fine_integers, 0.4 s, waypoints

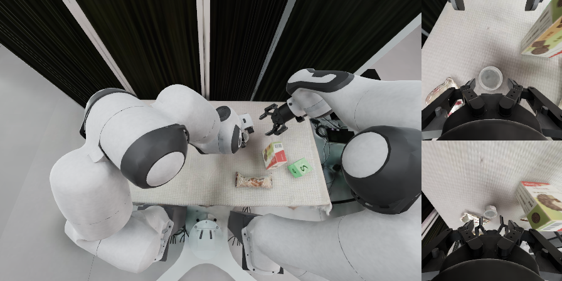R 484 -236 129, -20 56 -81, -96 -29 4, 85. L 452 -141 42, 14 -39 -91, -94 -35 0, 80. Camera 96 4 849, 37 2 -93, 9 -100 1
48408,-23636,12944,-21611,16185,7419,8486,45232,-14079,4230,23399,-16305,5016,7974

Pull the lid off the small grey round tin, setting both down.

48427,-21774,7622,-20955,14715,8678,8500,45761,-14450,3670,23261,-16325,5091,7967
